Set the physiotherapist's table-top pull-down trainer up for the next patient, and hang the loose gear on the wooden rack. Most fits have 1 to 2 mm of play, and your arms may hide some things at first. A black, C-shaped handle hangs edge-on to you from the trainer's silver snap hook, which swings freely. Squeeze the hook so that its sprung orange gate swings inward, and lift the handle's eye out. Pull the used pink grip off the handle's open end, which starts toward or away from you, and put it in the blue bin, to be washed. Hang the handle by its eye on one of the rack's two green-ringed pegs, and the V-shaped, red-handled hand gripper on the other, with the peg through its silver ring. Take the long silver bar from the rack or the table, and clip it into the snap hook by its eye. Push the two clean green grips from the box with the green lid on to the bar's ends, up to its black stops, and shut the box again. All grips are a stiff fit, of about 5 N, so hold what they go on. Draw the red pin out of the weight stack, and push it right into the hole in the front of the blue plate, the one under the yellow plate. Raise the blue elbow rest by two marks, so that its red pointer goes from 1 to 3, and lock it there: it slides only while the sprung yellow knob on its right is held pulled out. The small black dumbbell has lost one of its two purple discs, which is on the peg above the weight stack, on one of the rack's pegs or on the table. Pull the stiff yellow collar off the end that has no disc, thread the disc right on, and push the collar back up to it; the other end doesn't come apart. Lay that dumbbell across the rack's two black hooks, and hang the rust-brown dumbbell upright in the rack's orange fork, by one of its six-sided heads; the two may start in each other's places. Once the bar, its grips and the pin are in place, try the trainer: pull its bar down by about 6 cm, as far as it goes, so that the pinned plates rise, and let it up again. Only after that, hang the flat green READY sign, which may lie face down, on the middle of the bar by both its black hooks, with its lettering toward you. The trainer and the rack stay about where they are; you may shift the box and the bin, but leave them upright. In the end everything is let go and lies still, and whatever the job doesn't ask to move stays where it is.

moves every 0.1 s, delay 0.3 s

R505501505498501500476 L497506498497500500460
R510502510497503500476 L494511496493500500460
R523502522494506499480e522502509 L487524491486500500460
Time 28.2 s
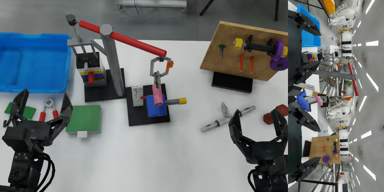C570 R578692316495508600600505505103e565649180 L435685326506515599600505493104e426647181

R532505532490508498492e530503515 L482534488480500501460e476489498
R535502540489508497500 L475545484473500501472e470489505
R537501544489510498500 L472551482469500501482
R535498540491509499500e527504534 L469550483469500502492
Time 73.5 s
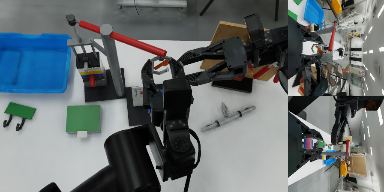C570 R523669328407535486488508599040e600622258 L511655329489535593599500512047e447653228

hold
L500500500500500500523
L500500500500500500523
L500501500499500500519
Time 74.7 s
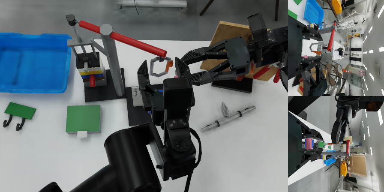C570 R524669328407535486488507599040e601622258 L512654329489536593599500512068e447653229

hold
L501497492
L502493484
L501494478499503496500
L498497476499505494500
R498501494501500503490 L483506479496510487481
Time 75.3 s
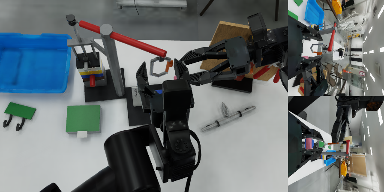C570 R524669328407534486488507599040e601622258 L511653327489536593599500512068e446654227

R496502487501500506490 L473514482493516480481e437493460
R489504469501501513490 L455518483490517477485e419480453
R483502457502501519490 L451522480486518476494
R470501448502500523490 L446522482485518477500
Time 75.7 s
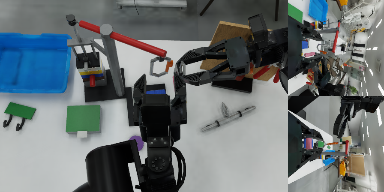C570 R523669326406531487488505599040e601625255 L508654318512542590598481496055e430651217

R458494450502501526490 L446522482484518478500
R445491459502500525490 L444525483482517481500
R440492469502500523490 L445526484480518482500
R445492481501501519490 L448525484479518483500
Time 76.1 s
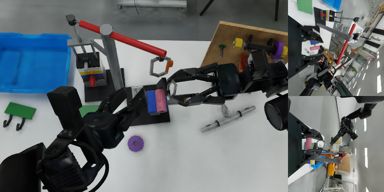C570 R513666312401505489489495599040e598633247 L495661310551547572581445478050e402638206

R452495489500501515490 L448523488479517485500
R468497495501500510490 L458517492483515488500
R478498498500500506490 L466512498486512491500
R491498502 L480505501491508494500
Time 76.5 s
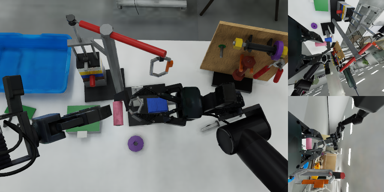C570 R490663302404474489492487599040e579644243 L474671299584543532550416482050e384617210

R497499500 L489501505495504497500
L497499503498502498500
L499500503
hold
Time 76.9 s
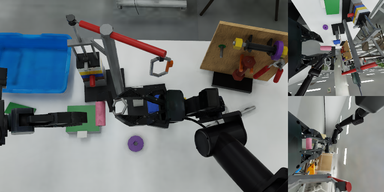C570 R484662301406469489493487599040e569646244 L464675298591540514541409490050e384617221

hold
hold
hold
hold
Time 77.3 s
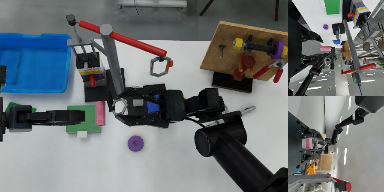C570 R484662301406468489493487599040e569646244 L464675298591539513540409490050e385618223

hold
L508503502500501500495
L516507504500501500495
L523509506
L526511507500502500500
L522508506
L516504504
L507502502501500500466
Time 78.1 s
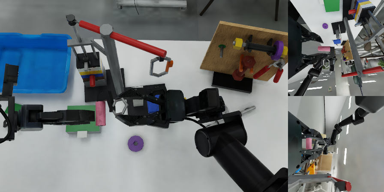C570 R484662301406468489493487599040e569646244 L472679300591540511541409489046e388622225

L502501501500499500466
L501500501500499500475
L500500500500500500487
L500500500500500500487
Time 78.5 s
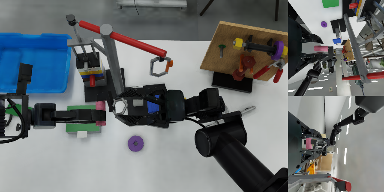C570 R484662301406469489493487599040e569646244 L476680301591539511540409489026e391625227

L500500501500500500487
L500501494
L500502487
L501503476
L502504469
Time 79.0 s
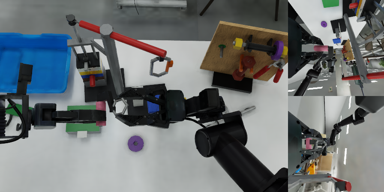C570 R484662301406469489493487599040e569646244 L476680301591539511540409489026e390625225

L502505466
L502505466
L502505472
L501503480
